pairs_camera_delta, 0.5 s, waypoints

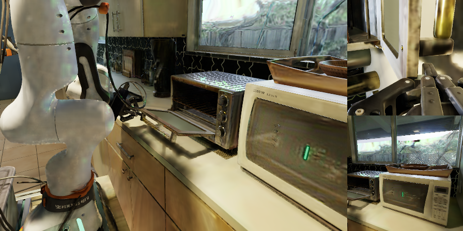R -158 -5 1065, 73 34 60, -43 90 1, 1. Camera 685, 0 -94 -34

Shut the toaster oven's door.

position x=+56 y=-121 z=-9 rotation rx=+0.3 ry=-0.8 rz=+0.6 grip=-1
